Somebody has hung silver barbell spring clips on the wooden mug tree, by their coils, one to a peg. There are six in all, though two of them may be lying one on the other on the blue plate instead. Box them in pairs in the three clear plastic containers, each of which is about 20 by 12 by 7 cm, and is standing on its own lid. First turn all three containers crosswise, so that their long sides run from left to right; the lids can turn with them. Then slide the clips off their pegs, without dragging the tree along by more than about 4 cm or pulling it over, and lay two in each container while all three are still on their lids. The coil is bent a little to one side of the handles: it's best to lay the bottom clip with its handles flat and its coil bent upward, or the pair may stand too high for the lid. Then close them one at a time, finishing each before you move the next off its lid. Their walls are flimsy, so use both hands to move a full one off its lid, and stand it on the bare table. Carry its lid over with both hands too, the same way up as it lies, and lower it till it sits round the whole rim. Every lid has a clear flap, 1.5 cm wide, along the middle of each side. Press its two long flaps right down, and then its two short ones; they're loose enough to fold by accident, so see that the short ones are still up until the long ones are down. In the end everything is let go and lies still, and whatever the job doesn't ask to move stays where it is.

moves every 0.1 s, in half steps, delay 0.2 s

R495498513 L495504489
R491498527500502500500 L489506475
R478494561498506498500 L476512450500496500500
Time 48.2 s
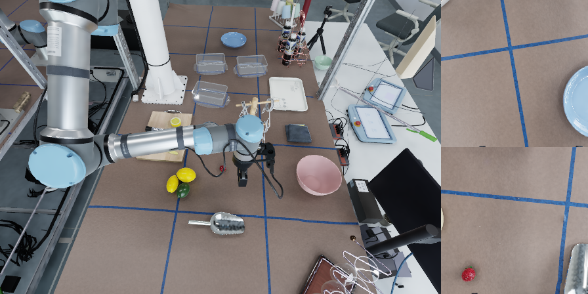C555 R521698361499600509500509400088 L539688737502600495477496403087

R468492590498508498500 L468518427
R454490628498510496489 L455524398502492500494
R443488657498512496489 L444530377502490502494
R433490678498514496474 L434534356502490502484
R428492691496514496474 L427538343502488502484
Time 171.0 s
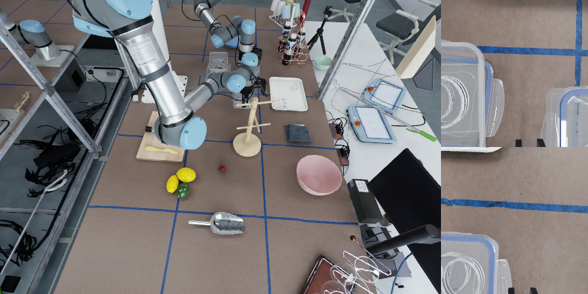C555 R536736492501600508496508400019 L539735555499600491496491400019

R497506506 L499502492
R496504504 L499500494
R496502504 L499498494
R496502504 L499498494
R496502504 L498498496
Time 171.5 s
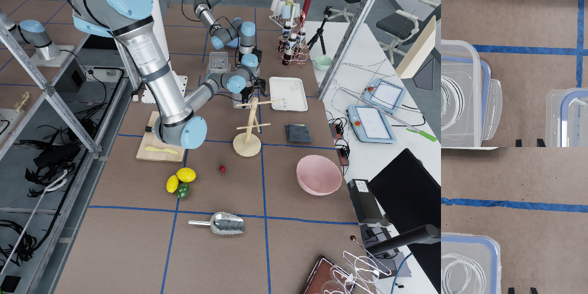C555 R536737493501600508496508400019 L539737554499600491496491400018

R496502504 L498498496
R496502504 L498498496
R496502504 L498498496
R496500504 L498498496
R496500504 L498498496
R496500504 L498496496
R498492496 L498488502
R499482490 L501480510
R497458488 L499460512
R498436486 L500444516
R494436497 L499440524
R489442507 L493442531
R476458539 L483452546
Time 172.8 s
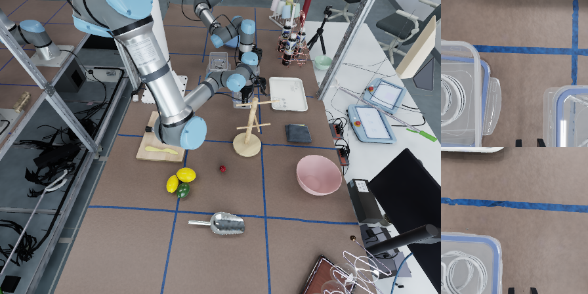C555 R536732492501600508496508400019 L539732555499600491496491401019

R467470566 L473462561
R450478610 L455472587502498500500
R433482644498498500500 L443478609
R420484670 L428482633
R412484689 L416484648504498500500
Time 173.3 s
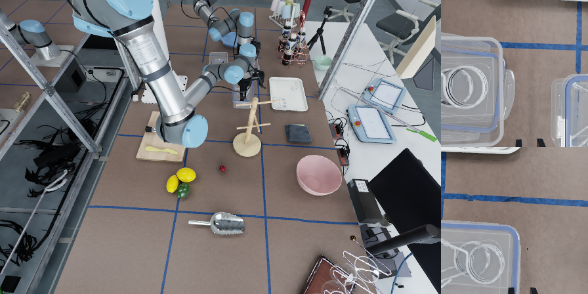C555 R532727499500600508496508400019 L535726561499600491496491401019

R407484697 L405484661
R405486701498498500500 L400484668
R406486703 L396482672504498500500
R406486705496498500500 L396482674
R406486703 L398482670504498500500
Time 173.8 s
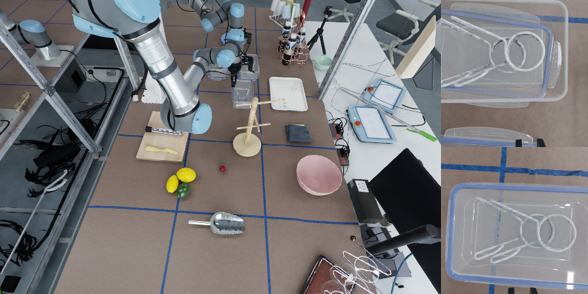C555 R518724530500600507497507400019 L521724585500600492497492400019

R406486703 L400482668
R412486687498498500500 L408482653
R418486672 L416484638502498500500
R434490636 L436486610
R449492604 L449488584
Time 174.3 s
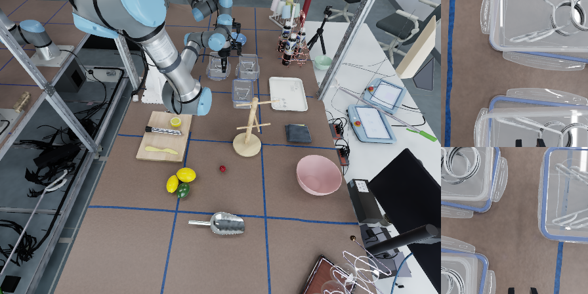C555 R505722560500600506498506400019 L507722610500600494498494400019

R467496568 L468490556
R480498540 L480492534
R488498521 L490494519
R493500509 L495496511
R496500504 L497498506
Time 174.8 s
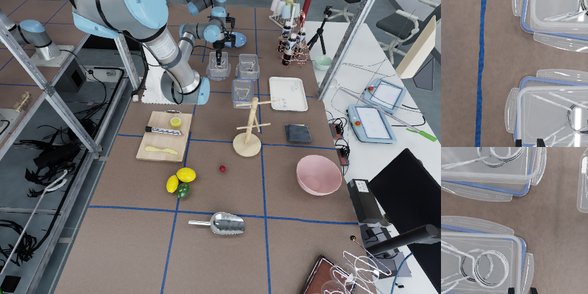C555 R499721573500600506498506400019 L501721619500600494498494400019

L498498504
L498498504
hold
hold
hold
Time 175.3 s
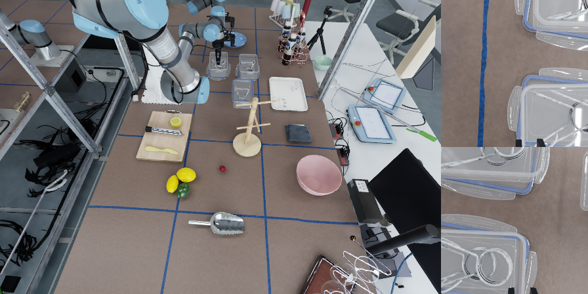C555 R499721573500600506498506400019 L500721620500600494498494400019

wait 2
R500512498 L500512500
R500526498 L500526500
R500548500 L500548500
R500568498 L500568500
R498576500 L500576500
R500578500 L500578498
R498568500 L498566498
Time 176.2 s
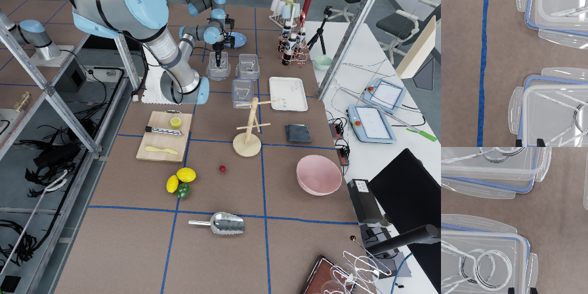C555 R499725573500600506498506400019 L500725620500600494498494400019

R500556498 L498556498
R498538498498498500481 L498538498502500500481
R498524498498498500481 L500524500502500500481
R498514498498500500481 L500514500500500500481
R500508500 L500508500
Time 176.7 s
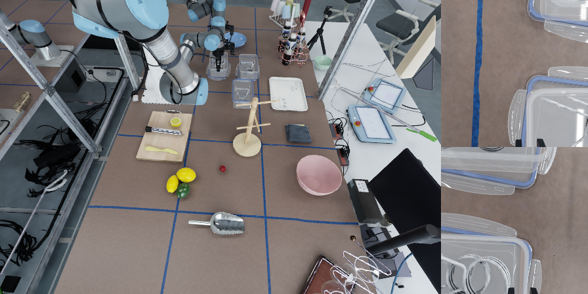C555 R499734573500600506498506400019 L500734620500600494498494400019

R500504500500500500493 L500504498
hold
hold
hold
hold
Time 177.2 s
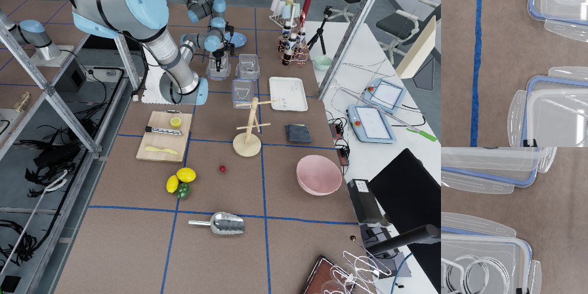C555 R499736573500600505499505400003 L500735620500600494498494400003

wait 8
R498488498 L498490498
R498474496 L498474496
R494462481 L494462483
R493452469 L493454469
R487460433 L487460433
R479470402 L481470401
R472480370500502500497 L474482370500502500497
R466488351 L470490350
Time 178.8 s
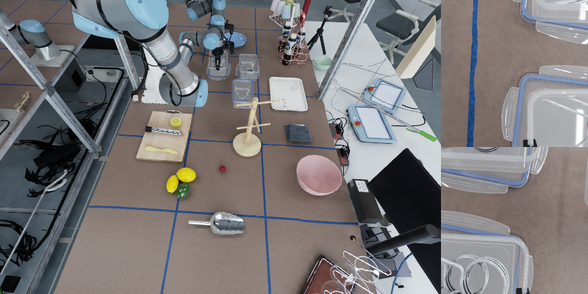C555 R497730568500600505499505400003 L499730615500600494498494400003

R462492339500504500497 L468494337500504500497
R462494333 L465498331
R461496331 L465498329
R461496329500504500497 L465500327500504500497
R461496329 L465500327
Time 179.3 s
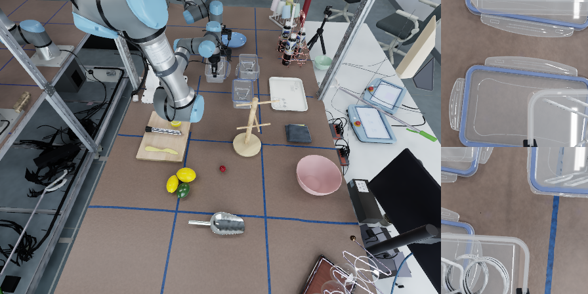C555 R492729545500600505497505400003 L495729592500600494497494400003

R461496327500504500497 L465500327
R461496331 L465500329500504500497
R462498333500504500497 L466500333
R466506357 L468508355
R473512378 L473516378
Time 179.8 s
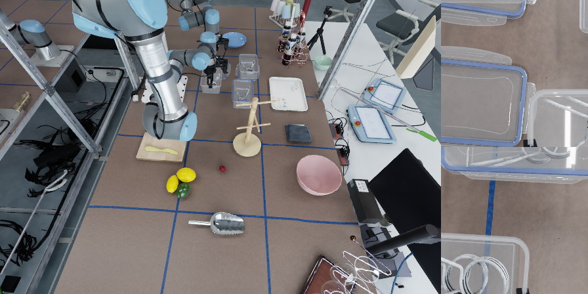C555 R486730520500600505496505400003 L490729567500600494495494400003

R481528416 L480532414
R488540443 L486544441
R494542466 L492546465
R496542482 L494546481
R499532492500502500520 L497534490500502502520
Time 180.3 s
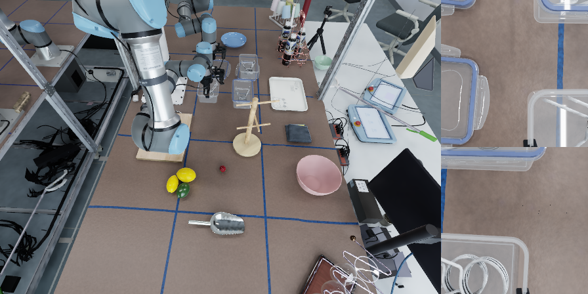C555 R483733505500600505495505400003 L487732552500600494495494400003

R500520496500502500520 L497522494500502502520
R500510498500502500520 L498512496500502502520
R500504500500500500520 L498506496500500500520
R500502500500500500509 L498504498500500500507
hold
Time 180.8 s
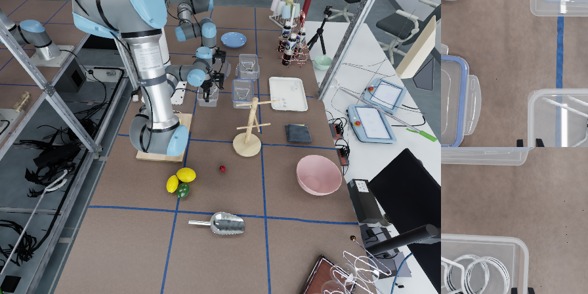C555 R483737504500600505494505400018 L486736551500600495494495400019

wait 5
R500486500 L500482500
R500472500 L502466500
R500452504 L503448506500502500500
R501436510500498500500 L505434513500506500500
R507442527502490500500 L512444537500514500500
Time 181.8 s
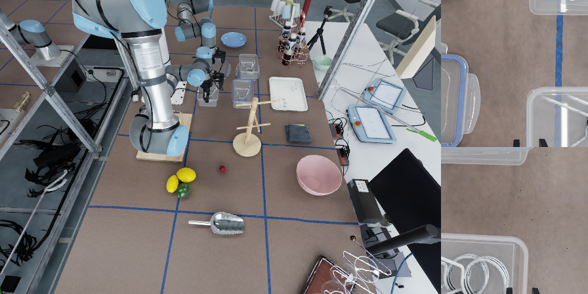C555 R483735504500600505494505400023 L486735551500600495494495400023

R509454543502484500500 L516456559500522498500
R517468579502468498517 L527472604500542498521
R522478608500454498517 L535480639500558496521
R530488644500432496540 L543488674500582496540
R533494669499414494540 L550494698500598496540
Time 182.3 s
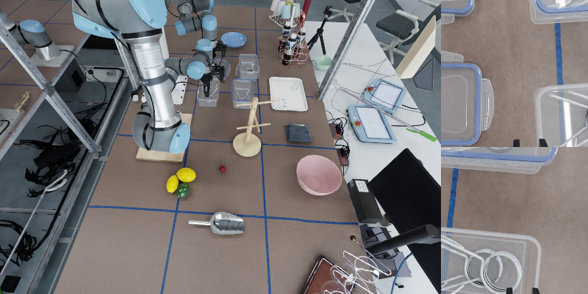C555 R484728511500600505503505400023 L488728559499600495482495402023

R534500683499398494540 L551500706499614494540
R535506689499386494540 L551504708499622494540
R534510683499380494536 L548510700499628494529
R533514675499378494525 L547512692499632494524
R530518664499378494516 L544516680499632494511
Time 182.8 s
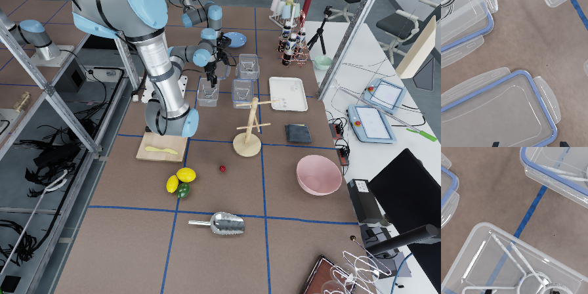C555 R488728533500600505545504411067 L495728586499600495438495422070

R529522656499378492509 L541518671499634492500
R525522636499388494500 L537520651499624494500
R521520618499398494500 L533520635499614494500
R516516591500420496500 L526518606500590496500
R512512569500438496500 L519514582500570496500
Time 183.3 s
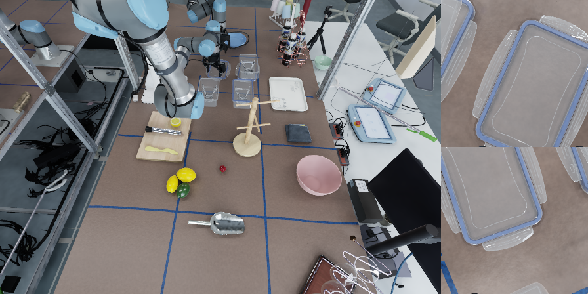C555 R493732559501600505591501460088 L502731614499600495401498485088

R509508545500460498500 L512508553500544498500
R505504528500476498500 L508504533500526498500
R504502516500488500500 L504502520500514500500
R501500508 L503502512500506500500
R501498506 L503500508
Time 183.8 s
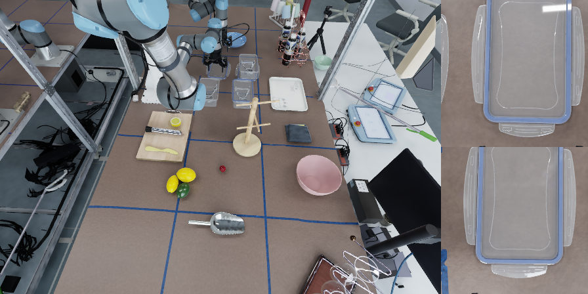C555 R495734567501600505599500483088 L504733623499600495401500513088

R500498504 L502500504
hold
hold
hold
hold
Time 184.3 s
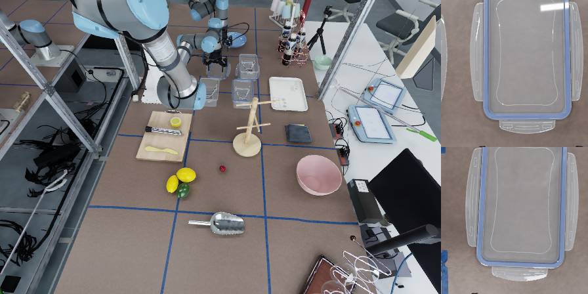C555 R495734568500600505599500485088 L504733624499600495401500515088

hold
R502516498 L498516500
R502532500 L498532500
R502558500 L498558500
R500578498 L496578500
R498590498 L496588498
R496596496 L498592498
R496584496 L498580498
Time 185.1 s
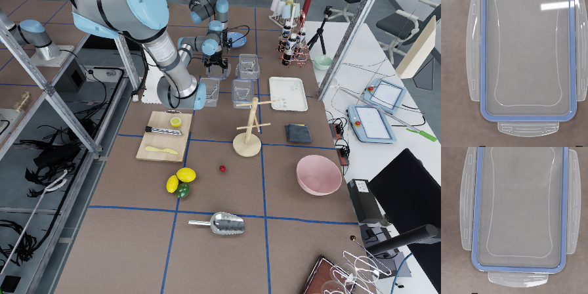C555 R495740569501600505599500485088 L504740625499600495401500515088

R496570496 L498564496
R496552496 L498546496
R496536496 L498532496
R496524496 L498520496
R496514496 L498512496
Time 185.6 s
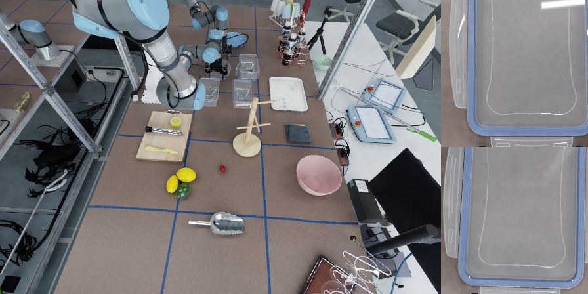C555 R495750568501600505599500485088 L504750625499600495401500515088

R496508498500500500492 L500506496500500500492
R496506498500500500492 L500502496500500500492
R496504496500500500483 L500500496500500500482
R498504496500500500483 L500498498500500500482
R498502498500500500489 L500498500500500500490
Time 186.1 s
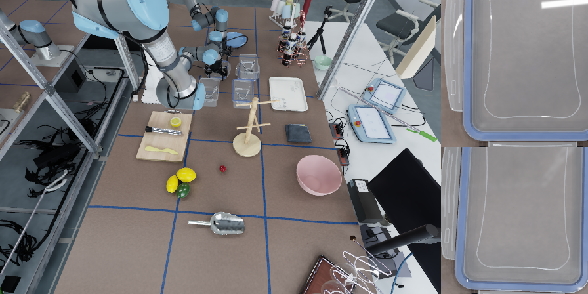C555 R495752568501600505599500485082 L504752624499600495401500515080

R500500498500500500490 L500498500500500500490
R500500498500500500491 L500498500500500500491
R500500498500500500491
R500484498 L500484500
R500470498 L500468500
R500436500 L500436502
R500406502 L500410504
R502384502 L500386504
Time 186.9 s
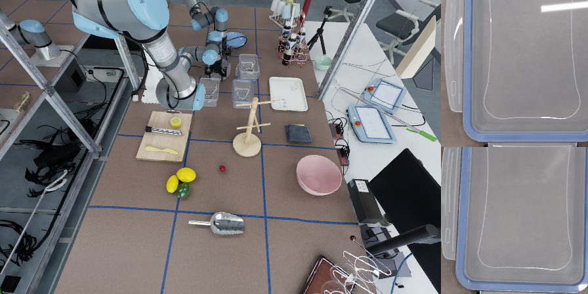C555 R495751568501600505599500485079 L504750624499600495401500515079

R502370500 L500374502
R500380486 L499384488
R497392474500498500490 L496398478
R492420443 L488426445500498500490
R486446413500496500490 L481450416500496500490
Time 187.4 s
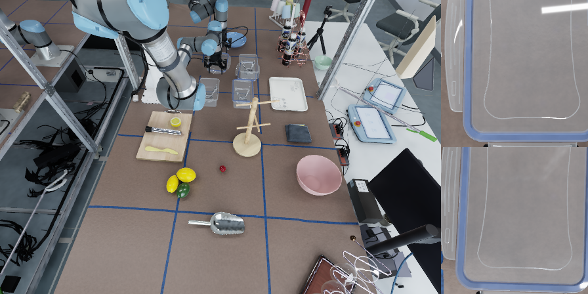C555 R494734567501600505599500485079 L504733623499600495401500515079

R481468381500494500490 L471470384
R476482358500494500490 L465486361500494500490
R473488344500492500490 L461492345500494500490
R472492334500492500490 L458496338500494498490
R471494330500492500490 L457498332500492498490
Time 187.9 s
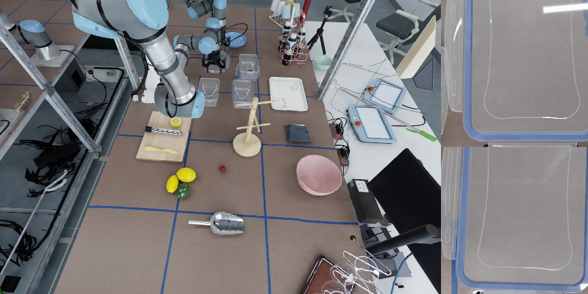C555 R492728554501600505599500487079 L500727610499600495401499513079

R471494328500494500490 L457500332500492500490
R471494326500494500490 L457500330500492500490
R471494326500494500490 L457500330500494500490
R471494330500494500490 L457500332500494500490
R472494332500494500490 L458502334500494500490
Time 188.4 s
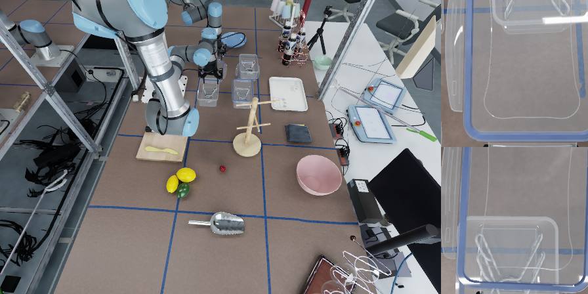C555 R488728528500600505600500491079 L494727585499600495400500510079

R476502356 L462510357
R481510377 L469518379
R486522413 L479530414
R491532441 L486538441
R496526464 L490532465
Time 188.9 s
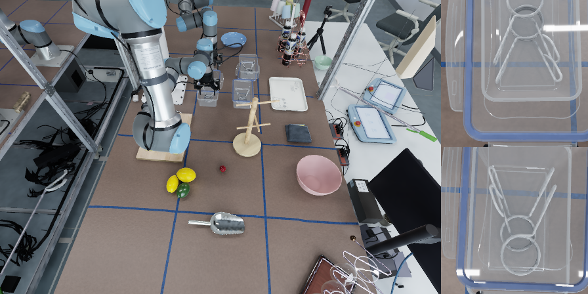C555 R483728505500600505600500493079 L488727562499600494400500507079

R500518480 L494524481
R501512490 L497516490
R502506496 L498510496
R502502498 L500506498
hold
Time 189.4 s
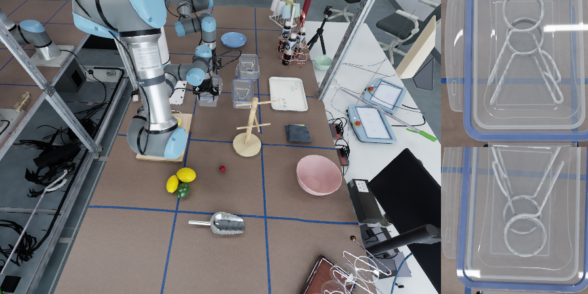C555 R482732499500600505600500494079 L487731556499600494400500506079

hold
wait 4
R502506500500498500490 L500506502500498500490
R502510502 L500512502
R502516502 L500516502
R502518502 L500518504
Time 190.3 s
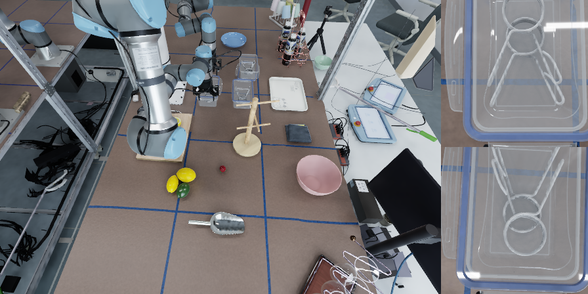C555 R482733499500600505600500494079 L487732556499600494400500506079

R500518502 L500518504
R500516502 L500518502
R498512502502498500514 L500514502502498500514
R498508502502498500509 L500510502502498500508
R498504502502498500509 L500506502500500500508
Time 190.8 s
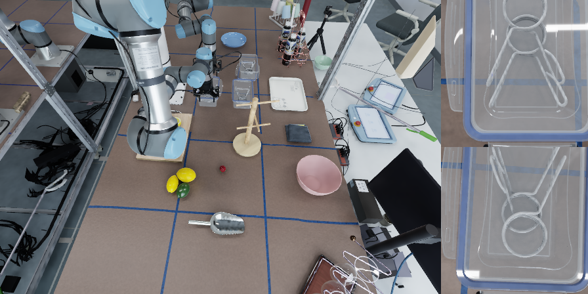C555 R483735499500600505600500494079 L487734556499600494400500506079

R498502500500500500509 L500502502500500500508
R496502500500500500505
R496500502
hold
hold
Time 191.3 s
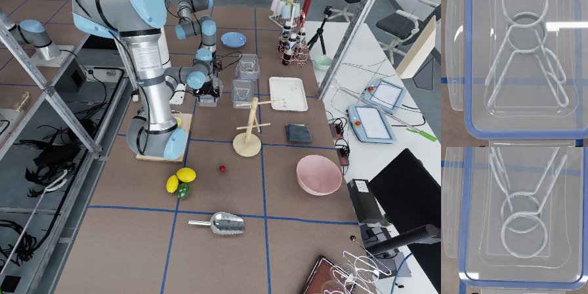C555 R483736499501600505600500494087 L487735556499600495400500506087

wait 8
R502486498 L500486500
R502472498 L500472500
R500450500 L502450500
R498434500 L502430498
R483436506504500500492 L517434492498500500492
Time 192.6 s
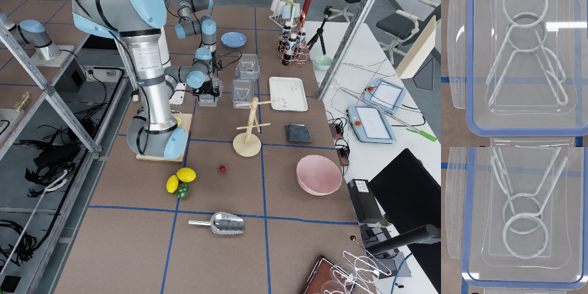C555 R482734499501600505600500494087 L487734556500600495400500506087

R469444511506500497492 L531442487494500503492
R438462521512500497473 L562460475489500505473
R409478530517500494473 L589476466483500508473
R394490546521500492462 L607488450479500508463
R386498559525500491464 L616498439475502511464
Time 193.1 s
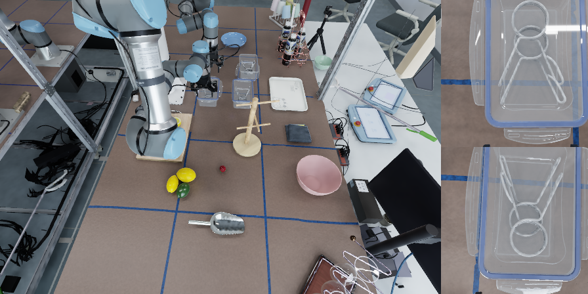C555 R478725501502600508600499494079 L492725554498600492400499506079

R402506579525502489464 L598504417475502511467
R422510595525502489470 L580510401475502511471
R450516610523502491474 L550514386477502509477
R471520620521502492479 L528518374479502508480
R485520606517502494485 L512518390483500508487
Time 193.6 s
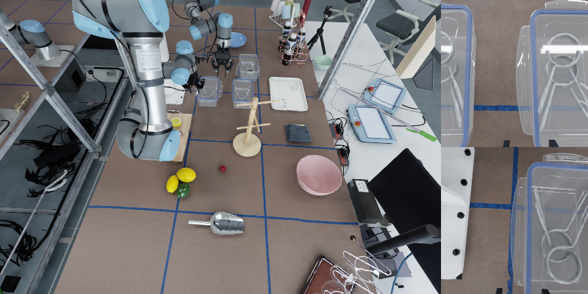C555 R463725512507598521600494493034 L506725543493598479400494507032

R494516589513500495489 L504516407487500505488
R497512561508500497495 L499510438490500505500
R498508536 L498508460
R498506520 L496506478
R499504510 L495504489
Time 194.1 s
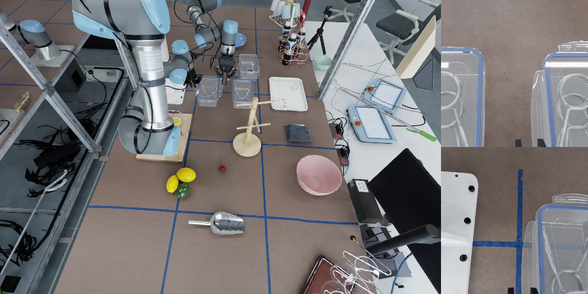C555 R462727526510595528599492492019 L508727529490595472401492507019

R498504504 L495504492
L496502496
L496502496
hold
hold
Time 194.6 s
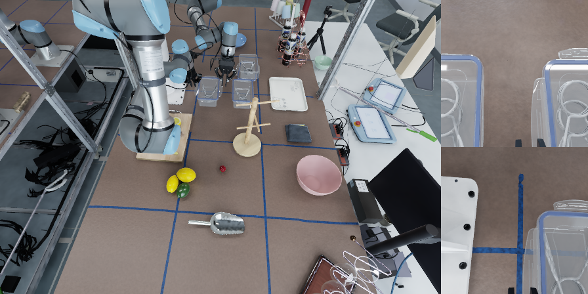C555 R462728527510595528599492492019 L508727528489595471401491508019

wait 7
R502510500 L502510502
R502520500 L502520502
R502532500 L502532502
R502540500 L500540502
R504542500 L498544502
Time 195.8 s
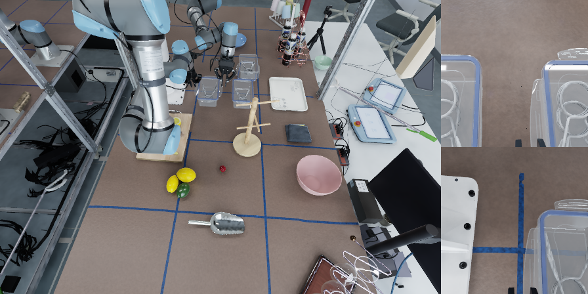C555 R462729527510595528599492493019 L508729527489595471401491508019

R504542500 L496544502
R508534499 L492536501
R512528501500502500500 L488528501502502500500
R512518501 L490518501
R510510501 L492512501
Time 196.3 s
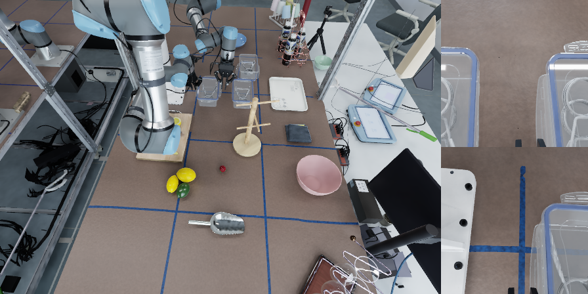C555 R462735527510595528599492492019 L507734527489595471401491508019

R508506501 L494508501
R506504499 L494506501
R506502499 L494504501
R506502499 L494504501
R506502499 L494504501
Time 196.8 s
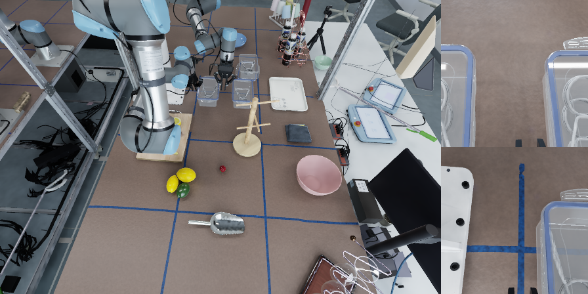C555 R462736527510595529599492492019 L507735527490595472401492508019

R506502499 L494502501
R506502499 L494502501
R506502499 L494502501
R506502499 L494502501
R506502499 L494502501
R506502499 L494502501
R506502499 L496502500
R506502499 L496502500
R500492498 L504494500
R494482499 L512488499
R490462499 L512466499
R488442499 L514446498
R487442489500510502500 L515438506500492500500
R490446481498516504500 L512436515500486500500
R495460458499534508500 L508450535502468504500
R499474440497550512500 L504466556507454505500
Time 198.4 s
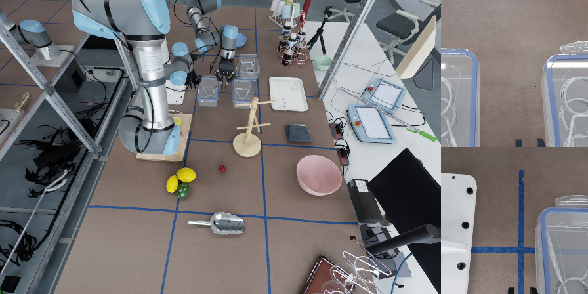C555 R461729527510595528599492490019 L508730528489595472401491507019

R504486411496570517500 L501480584511430509500
R508494390494588521500 L500488607513412513500
R515498378495602525500 L493494623516396514500
R520500373495612527500 L488496632518386514500
R536500387495616527500 L471498618518382516500
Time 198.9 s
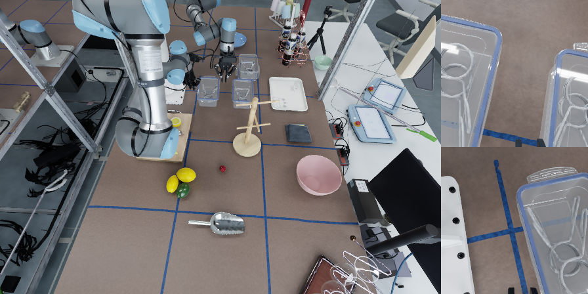C555 R461726515511597523591500458019 L508726539494596474404487475019

R552502402493618527500 L453498604518378516500
R570502426493618529500 L432500578518378516500
R586502444493620529500 L416500559520376516500
R592502460495614527500 L410500542518382516500
R593504470495608525500 L407500532518388514500
